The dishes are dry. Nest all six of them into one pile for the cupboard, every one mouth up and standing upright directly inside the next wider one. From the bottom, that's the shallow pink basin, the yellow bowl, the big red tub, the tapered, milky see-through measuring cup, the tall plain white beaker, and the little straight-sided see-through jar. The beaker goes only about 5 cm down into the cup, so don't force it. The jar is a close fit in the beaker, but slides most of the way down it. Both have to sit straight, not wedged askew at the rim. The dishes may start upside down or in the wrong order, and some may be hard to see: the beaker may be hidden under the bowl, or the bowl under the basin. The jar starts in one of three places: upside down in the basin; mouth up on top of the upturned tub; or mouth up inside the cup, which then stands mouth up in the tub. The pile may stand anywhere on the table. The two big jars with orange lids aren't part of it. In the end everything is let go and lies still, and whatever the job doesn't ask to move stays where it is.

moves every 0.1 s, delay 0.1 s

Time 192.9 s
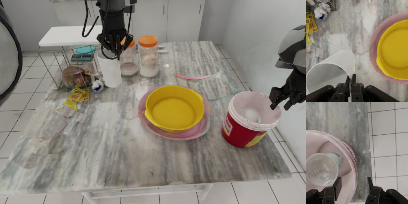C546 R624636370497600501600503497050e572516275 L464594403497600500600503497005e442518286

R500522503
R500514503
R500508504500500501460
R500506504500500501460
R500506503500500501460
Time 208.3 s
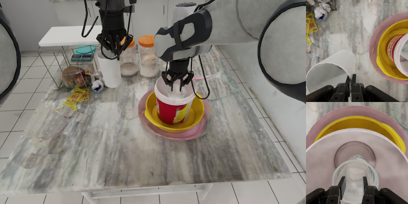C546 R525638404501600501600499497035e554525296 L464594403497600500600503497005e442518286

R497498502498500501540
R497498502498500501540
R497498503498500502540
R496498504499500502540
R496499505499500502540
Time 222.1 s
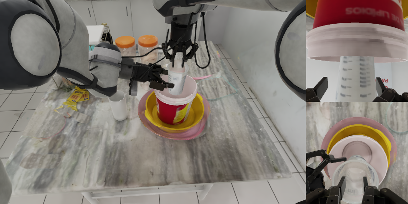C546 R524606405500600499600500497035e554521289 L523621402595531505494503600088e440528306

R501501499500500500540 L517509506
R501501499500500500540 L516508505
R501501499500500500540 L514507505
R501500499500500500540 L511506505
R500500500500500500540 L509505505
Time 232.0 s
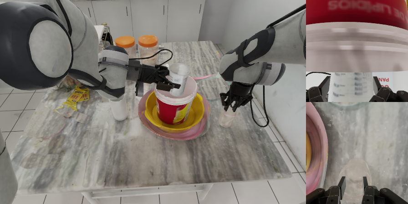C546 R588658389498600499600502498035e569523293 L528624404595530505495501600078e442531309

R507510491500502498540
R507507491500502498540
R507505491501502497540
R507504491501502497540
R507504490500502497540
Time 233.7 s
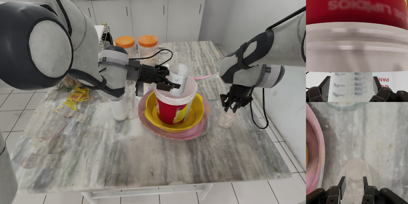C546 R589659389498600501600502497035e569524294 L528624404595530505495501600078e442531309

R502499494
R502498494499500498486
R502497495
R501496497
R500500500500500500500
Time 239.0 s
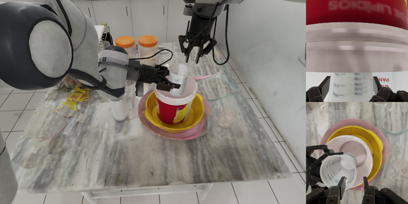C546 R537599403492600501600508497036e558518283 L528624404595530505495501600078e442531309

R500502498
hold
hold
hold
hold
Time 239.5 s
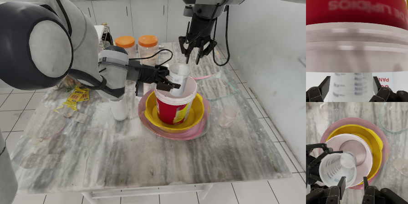C546 R538600402492600501600508497036e558518283 L528624404595530505495501600078e442531309

R500500502
R500500502
R499515503
R498530504
R498530504
R497531504
R496530506
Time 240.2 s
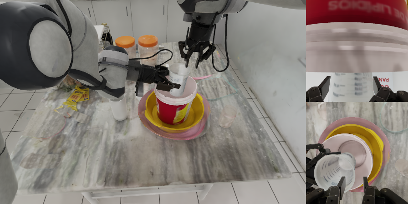C546 R538606402492600502600508497036e558518283 L528624404595530505495501600078e442531309

R495527507
R495526508499500501500
R495519508
R495512508
R496507508499499500464
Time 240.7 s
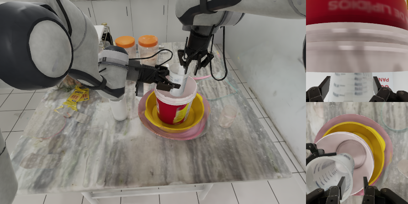C546 R538613402492600501600508496036e558518284 L528624404595530505495501600078e442531309

R496504508499499500464
R496503508500499500466
R497502508500499500481
R502502507500500499493
R503502506500500499493
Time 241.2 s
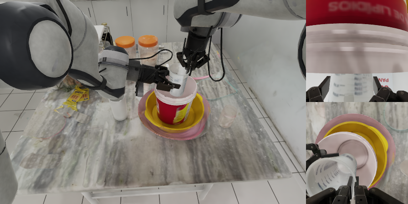C546 R536614403491600501600509497007e558519285 L528624404595530505494501600078e442531309

R503501505500500499493 L501498498
R504500504 L502497497
R505500503 L502497497
R505500503 L502497497
R505500503 L502497497
R505500503 L502497497501502499514
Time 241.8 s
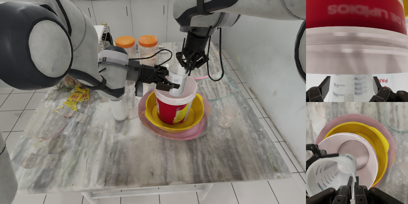C546 R535615403491600501600509497007e558519286 L528624405595531506493501600078e442531309

R505500503 L502497497501502499510
R505500503 L502497497501502499510
R505500502 L502497497501502499507
R504500500
R502499498
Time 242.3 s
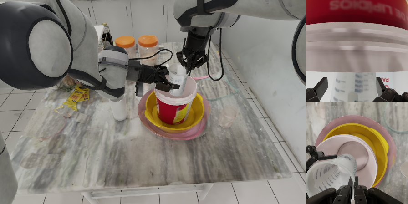C546 R536615404491600501600509497005e558520287 L528624404595529505495501600088e442531309

R501497498
R501497498
R501498498
R501498498
R501498498
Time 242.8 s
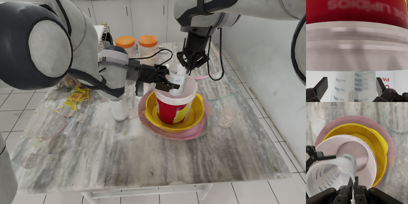C546 R536615405491600501600509497005e558520287 L528623404595530505495500600088e442531309

R501498498 L486496500
R501498498 L471492500
R501498498 L458488500
R500499497 L463490500
R500499497 L462490498500500502500
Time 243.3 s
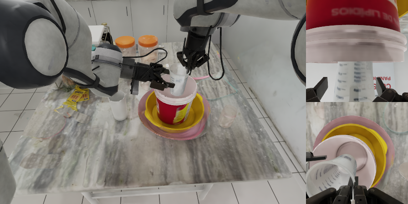C546 R536615405492600501600508498005e558520287 L519620404596529503497499600088e440530308

R500499497 L462491496501502503500
R500499497 L469492496501502503500
R500500497 L473496498504506506500
R500500497 L477500498507511509500
R497515497 L480502500510514511500
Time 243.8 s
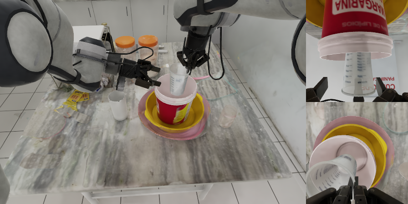C546 R536614405492600501600508497005e558520287 L508618402594534498503495600088e436528305

R494530498 L481503505512516512500
R494530499 L488502508510511508500
R491539503 L488505509510511508500
R489545506 L488509509511513509500
R490538507 L491509508508510507500
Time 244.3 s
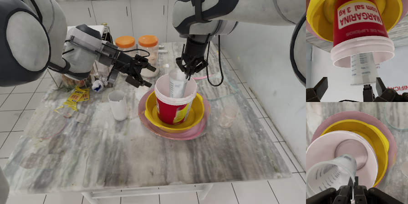C546 R536621403492600500600508497005e557520288 L501618400587548487523485596088e436528305

R489543508 L490509511509512507460
R489546509 L489512511510514509460
R491537508 L493511511508511507460
R490541508500500499495 L493511512509512508466
R490544508 L491513511510514509481
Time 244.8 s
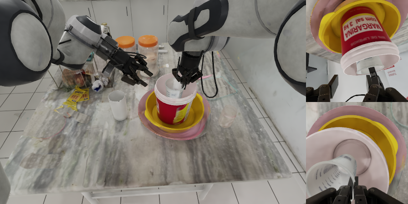C546 R533634403492600500600508497005e557523293 L495620400578560479540478589051e436528306

R489544508 L488514511512517511489
R489544508 L487514512513518511500
R491538508 L487514512514518511500
R493532507 L487514512514518512500
R495522507 L487514512514518512500
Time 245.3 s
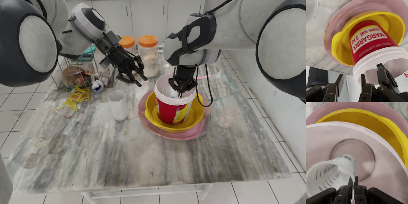C546 R530648403493600499600507497005e556526298 L486623400560575473565474572036e437529307

R497514506 L487514512514518512500
R497509506 L488514513515518512500
R498507506 L488514513515518512500
R498507506 L488513513516518512500
R498507505 L487511511516519512500
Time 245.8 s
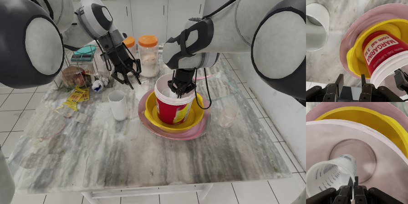C546 R529650404493600499600507497005e556527300 L479628401541587473582478552036e440529307

R498507504 L487510510516519512500
R498507503 L487510507516519511500
R498505502 L487511505516518511500
R499503501 L486511503516518511500
R499503501 L492508501512513508500
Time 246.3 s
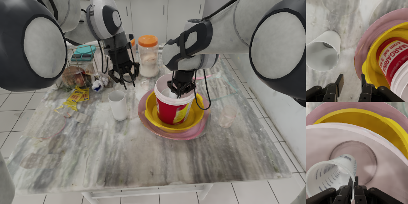C546 R529651405493600500600507497005e555528300 L472632404519596481596486526036e442527304

R499503501 L493507500511512507500
R499503501 L494506501510512507500
R499503501 L494507502510512506500
R499503501 L498505502508508504500
R499503501 L499505502508508503500
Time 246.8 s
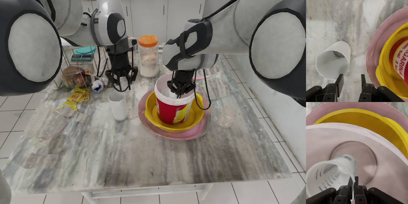C546 R529651405493600500600507497005e555528300 L467634403505599490600496509036e443525300

R499503501 L498504502508508504500
R499503501 L498504503509509505500
R499503501 L498504502509509505500
R499503501 L501503501507507503500
R499503501 L503502501505505501500
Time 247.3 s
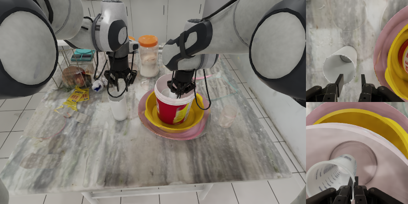C546 R529651405493600500600507497005e555528300 L463636404497600496600503499036e443523297

R499503501 L504500501504503500500
R499503501 L505500503504502499500
R499503501 L506500503504501499500
R499503501 L507500503503501499500
R499503501 L506500501
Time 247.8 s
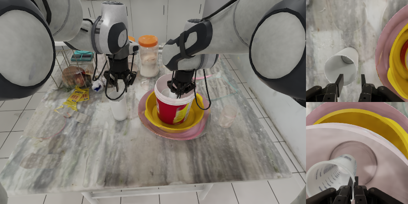C546 R529651405493600500600507497005e555528300 L463636404496600498600504497036e443523296

R499503501 L505499500
R499503501 L503499500
R499503501
R499503501
R499503501
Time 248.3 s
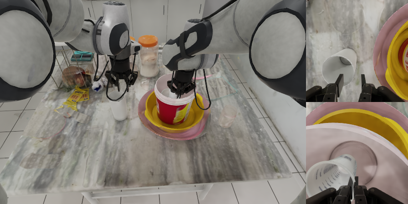C546 R529651405493600500600507497005e555528300 L464636404496600500600504496036e444522296

R499503501
R499503501
R499503501
R499503501 L501516500
R499503501 L500531500
R499503501 L500534500
R499503501 L500537501
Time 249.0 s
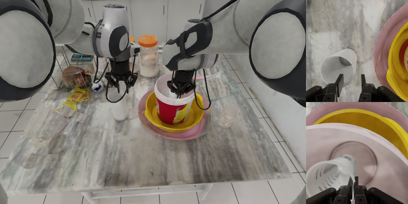C546 R529651405493600500600507497005e555528300 L464640403497600500600503496036e444523296

R499503501 L500536503
R499503501 L500531505
R499503501 L500527505
R499503501 L501518505
R499503501 L501511505
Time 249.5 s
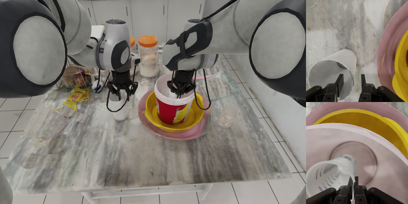C546 R529651405493600500600507497005e555528301 L464651403497600500600503496036e445525300

R499503501500500500521 L501506505500500500464
R499503501500500500521 L501504504500500500464
R499503501500500500521 L501504504500500500466
R500500500500500500510 L501504504500500500482
R501496500 L501504504
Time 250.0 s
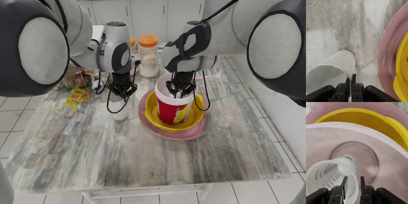C546 R528653405493600500600507497026e555528301 L464651403497600500600503496004e445526301

R502493500 L501503503
R502492500 L501503503
R502493500 L501503503
R502494498 L500503502
R502495497 L500503501
